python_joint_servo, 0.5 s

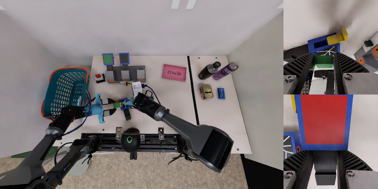R joints 53 101 -71 -12 52 50, 257 -2 78, 27 10 -96, 19 -98 -5, 36. L joints 3 69 -26 -53 49 -55, 216 158 72, 29 -58 -76, 96 17 24, 30. Camera 111 -27 698, 28 1 -96, 1 -100 -1
right.servo_j([0.921, 1.755, -1.246, -0.201, 0.913, 0.879])
right.gripper.move(0.036)
left.servo_j([0.054, 1.201, -0.460, -0.927, 0.847, -0.955])
left.gripper.move(0.030)

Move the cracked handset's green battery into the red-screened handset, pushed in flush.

right.servo_j([0.809, 1.536, -1.028, -0.298, 0.761, 0.956])
right.gripper.move(0.000)
left.servo_j([-0.254, 1.335, -0.759, -0.779, 0.753, -1.241])
left.gripper.move(0.000)
